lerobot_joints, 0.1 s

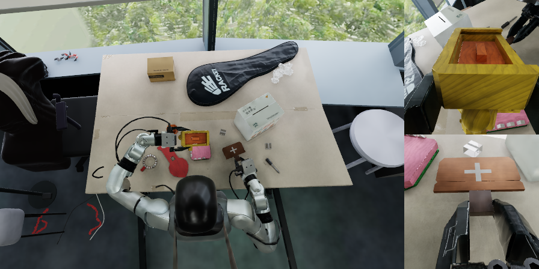R joints 30 -31 -16 -49 32 35 13, 216 -187 57, 85 30 -44, 33 -95 -1, 22. L joints -61 69 -41 -5 -53 1 -54, 284 29 202, 8 -95 -29, -93 4 -37, 62. Camera 3 -15 1039, 33 -2 -94, -6 -100 0
{"right_j1.pos": 29.7, "right_j2.pos": -31.0, "right_j3.pos": -15.8, "right_j4.pos": -48.8, "right_j5.pos": 32.1, "right_j6.pos": 35.2, "right_j7.pos": 13.3, "right_grip.pos": 27, "left_j1.pos": -60.9, "left_j2.pos": 69.3, "left_j3.pos": -40.8, "left_j4.pos": -4.7, "left_j5.pos": -52.5, "left_j6.pos": 0.6, "left_j7.pos": -54.3, "left_grip.pos": 76}

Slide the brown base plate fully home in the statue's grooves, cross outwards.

{"right_j1.pos": 29.8, "right_j2.pos": -30.9, "right_j3.pos": -16.1, "right_j4.pos": -49.2, "right_j5.pos": 32.7, "right_j6.pos": 35.3, "right_j7.pos": 13.2, "right_grip.pos": 0, "left_j1.pos": -60.9, "left_j2.pos": 69.3, "left_j3.pos": -40.8, "left_j4.pos": -4.7, "left_j5.pos": -52.5, "left_j6.pos": 0.6, "left_j7.pos": -54.3, "left_grip.pos": 26}
